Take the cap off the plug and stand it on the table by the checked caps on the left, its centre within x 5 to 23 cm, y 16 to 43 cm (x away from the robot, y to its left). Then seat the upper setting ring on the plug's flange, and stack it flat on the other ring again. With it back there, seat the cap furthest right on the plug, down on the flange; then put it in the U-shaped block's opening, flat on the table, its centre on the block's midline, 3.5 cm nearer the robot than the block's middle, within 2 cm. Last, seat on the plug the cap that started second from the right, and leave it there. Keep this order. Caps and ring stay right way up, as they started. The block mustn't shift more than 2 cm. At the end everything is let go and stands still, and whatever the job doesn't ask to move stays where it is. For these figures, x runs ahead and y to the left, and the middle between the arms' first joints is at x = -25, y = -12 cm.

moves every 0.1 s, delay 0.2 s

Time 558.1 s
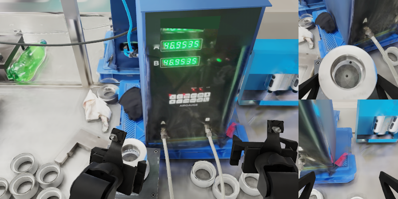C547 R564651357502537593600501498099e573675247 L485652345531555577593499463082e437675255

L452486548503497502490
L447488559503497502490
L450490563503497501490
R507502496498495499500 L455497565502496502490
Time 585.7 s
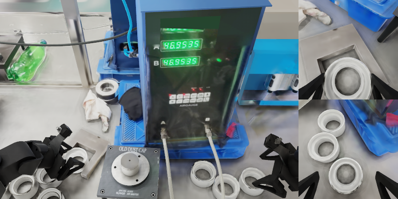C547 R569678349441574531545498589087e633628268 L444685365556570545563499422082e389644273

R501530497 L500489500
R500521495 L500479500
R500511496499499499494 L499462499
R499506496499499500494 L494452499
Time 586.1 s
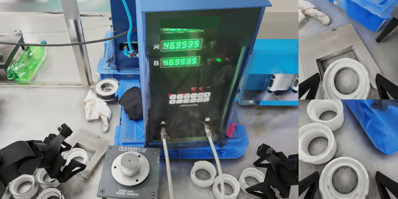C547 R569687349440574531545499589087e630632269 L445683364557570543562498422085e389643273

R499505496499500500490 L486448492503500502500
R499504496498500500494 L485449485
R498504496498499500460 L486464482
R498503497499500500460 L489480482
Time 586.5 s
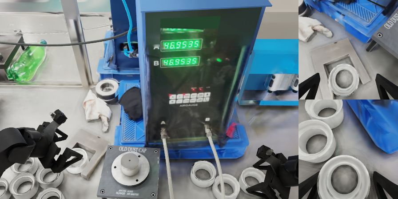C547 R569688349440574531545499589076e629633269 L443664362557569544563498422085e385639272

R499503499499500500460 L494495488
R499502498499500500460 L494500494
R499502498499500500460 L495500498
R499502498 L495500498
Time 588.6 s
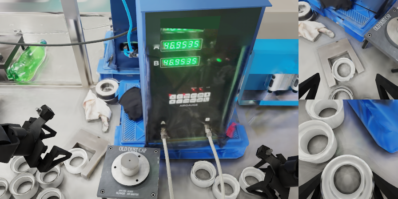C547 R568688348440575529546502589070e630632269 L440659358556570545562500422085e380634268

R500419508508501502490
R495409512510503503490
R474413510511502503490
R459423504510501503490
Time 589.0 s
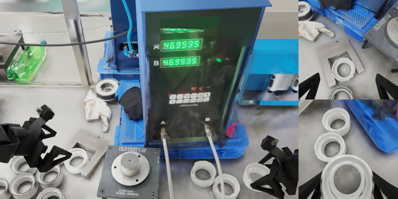C547 R567669346440575529549506587070e633626268 L440659358556570545562500422085e380634268

R439443499510500505490
R425457497510499506490
R418473494508498506490e459545531
R419477493508498506490e452546532
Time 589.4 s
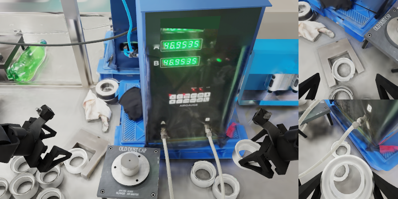C547 R550653348441572537556503583070e629629274 L440659358556570545562500422085e380634268

R422479495507500506490
R425480494507500505490
R425480495507500506490
R426480496507500506490
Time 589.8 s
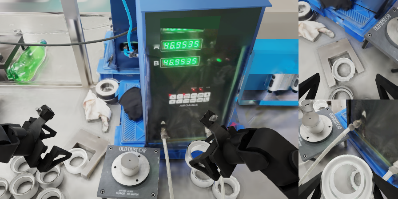C547 R524653347441570540557502582070e613644284 L440659358556570545562500422085e380634268

R431486497506500506490
R437491500505501506490
R457496504503502504490
R471497505502501503490
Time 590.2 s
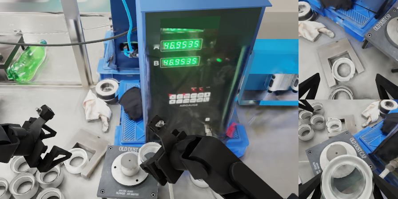C547 R492652344438565544558501581070e589655294 L440659358556570545562500422085e380634268

R490493507503502502490
R498491507503502502490
R502488506504501502490
R502488505503501502490
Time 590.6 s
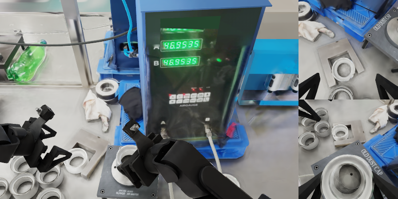C547 R485655345437565544558502581070e580658296 L440659358556570545562500422085e380634268

R503487506503502502490
R503487506503502502490
R502488505503501502490
R501488503503500502490
R501490502
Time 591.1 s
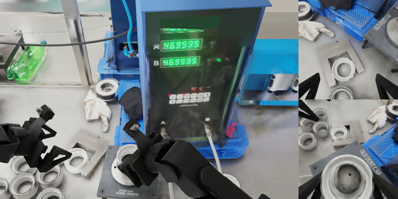C547 R485654345438564545559501581070e580658296 L440659358556570545562500422085e380634268

R500494501
R500498501
hold
hold
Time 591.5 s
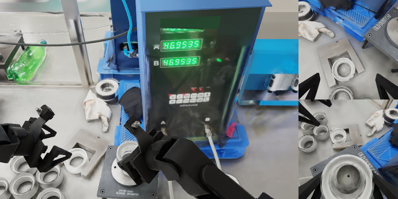C547 R485652346437562546559500581070e580658296 L440659358556570545562500422085e380634268

R501504501
R501508501
R502512501
R503516500
R503518500497501498490
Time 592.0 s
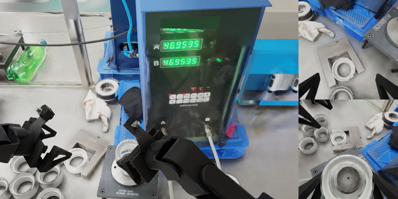C547 R484651346436560547559500581070e580658296 L440659358556570545562500422085e380634268

R503517500497501498490
R502516500497501497490
R501514500497500496490
R499514500496500495490
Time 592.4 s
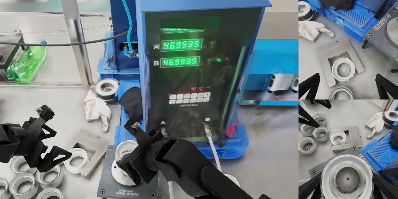C547 R484653347436560547559500580070e580658296 L440659358556570545562500422085e380634268

R498513500496500495490
R495511500495499494490
R495512499494499493490
R496513501495500493490
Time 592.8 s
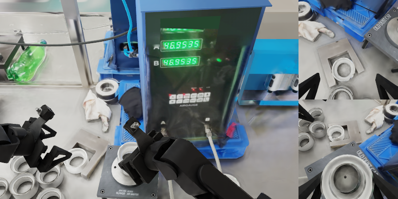C547 R485656347440566545560500580070e579657297 L440659358556570545562500422085e380634268

R498516500495500493490
R498518499495500494490
R498518499496500496490e502494507
R499518499497500497490e505494506
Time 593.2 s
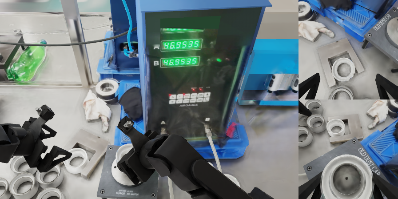C547 R484658347444572542560500580070e577656299 L440659358556570545562500422085e380634268

R501518500499499497490
R501518500
R502518499
R501514499
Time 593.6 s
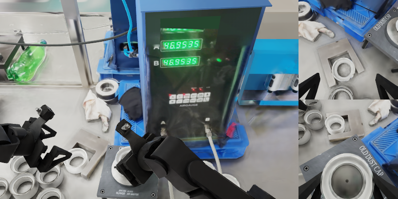C547 R483661347446573541560499580070e577655301 L440659358556570545562500422085e380634268

R501510499497500499490
R501508499
R502508499e503497503
R502507499e503497503
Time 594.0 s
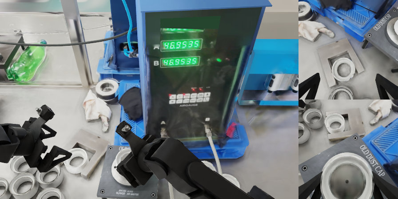C547 R483662348446573541560500580070e578655301 L440659358556570545562500422085e380634268

R502507500
R502506499
R502506500
R501506500
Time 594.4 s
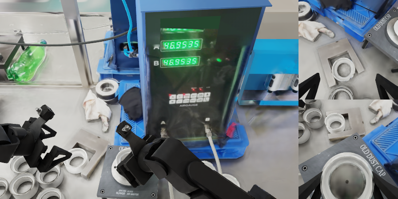C547 R483662347446574540560500580070e578654301 L440659358556570545562500422085e380634268

R501505500
R501503500
hold
hold
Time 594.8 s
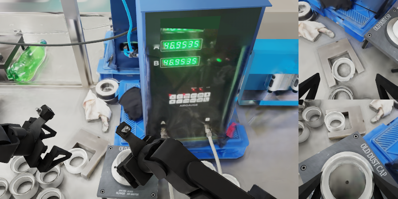C547 R483664347446574540559500580070e578654301 L440659358556570545562500422085e380634268

hold
R500500500500500499519
R500500500500500500519
R500500500500500500518
R501503498
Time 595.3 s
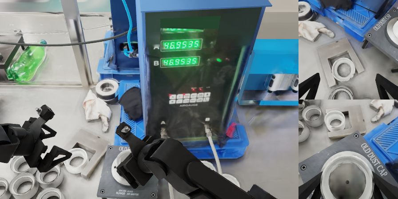C547 R483663348446574540559500580077e578654301 L440659358556570545562500422085e380634268

R500504497
R501503498
R500503498
R500490498
R500477498
R503456498
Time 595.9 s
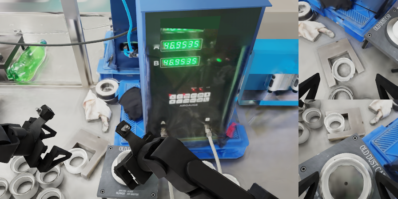C547 R484663348447575540560500580087e578653302 L440659358556570545562500422085e380634268

R504439499503500502500
R502443498504499503500e502473526
R499456497504498504500e505472525
R501478498504499500500
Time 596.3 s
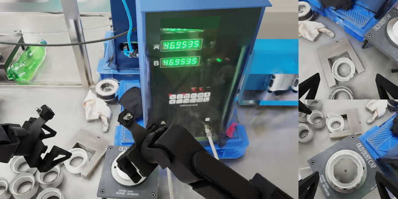C547 R486650346448577538561502580087e578650306 L440659358556570545562500422085e380634268

R504495499
R502503499
R502502500
R502501500
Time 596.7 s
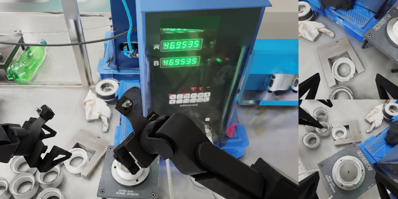C547 R485641345445574540559501580087e579644312 L440659358556570545562500422085e380634268

R502501500
hold
hold
hold
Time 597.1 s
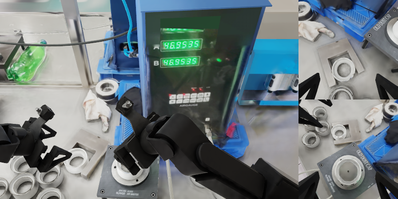C547 R486641345446574540559500580087e579644312 L440659358556570545562500422085e380634268

hold
hold
hold
hold
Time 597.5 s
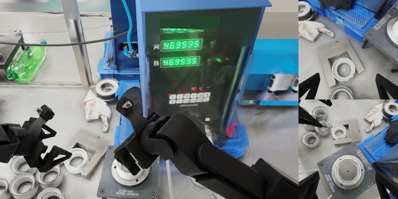C547 R486641345446574540560500580087e579644312 L440659358556570545562500422085e380634268

hold
hold
hold
hold
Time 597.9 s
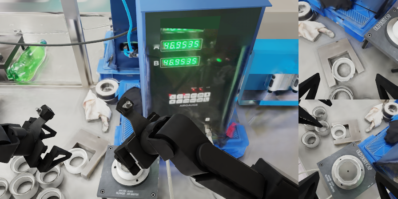C547 R486641345446574540560500580087e579644312 L440659358556570545562500422085e380634268

hold
hold
hold
hold
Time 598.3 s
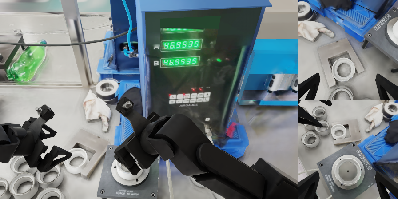C547 R486641345446574540560500580087e579644312 L440659358556570545562500422085e380634268

done
